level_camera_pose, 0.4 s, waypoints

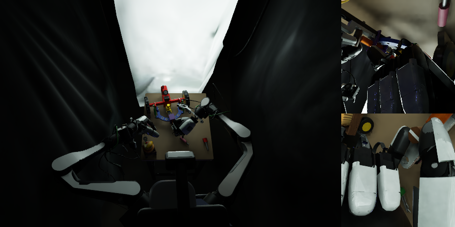R 35 1085 528, -26 95 17, 49 -2 87, 14, tips 49 88 59, 51 48 64, 27 74 -2, 39 71 -18, 48 69 -36. L -75 1042 462, 93 36 6, -24 50 83, 38, tips 32 -111 65, 36 -39 73, 25 -74 9, 40 -72 -4, 57 -69 -15. Camera 1163, 1 87 49, 100 -1 0
R509771382474595517549498587014t500500500i500500500m500500500r500500500l500500500 L481761366593536506476550583038t500500500i500500500m500500500r500500500l500500500

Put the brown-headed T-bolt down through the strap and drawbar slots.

R508771382474595517549498587027 L481761366593536506476551583043i500499500
